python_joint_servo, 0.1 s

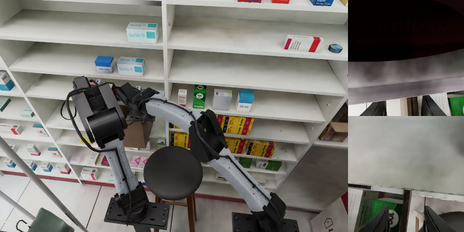R joints 58 152 145 -57 26 46, 382 263 174, 58 11 -81, 12 -99 -5, 33. L joints 37 104 67 -20 30 32, 396 406 191, 68 -12 -73, -10 -99 7, 34. Camera -265 55 886, 68 8 -73, 12 -99 0
right.servo_j([1.012, 2.657, 2.536, -0.990, 0.447, 0.803])
right.gripper.move(0.033)
left.servo_j([0.654, 1.815, 1.164, -0.347, 0.531, 0.567])
left.gripper.move(0.034)

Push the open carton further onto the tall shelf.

right.servo_j([1.021, 2.658, 2.537, -0.955, 0.471, 0.832])
right.gripper.move(0.034)
left.servo_j([0.661, 1.817, 1.160, -0.382, 0.531, 0.553])
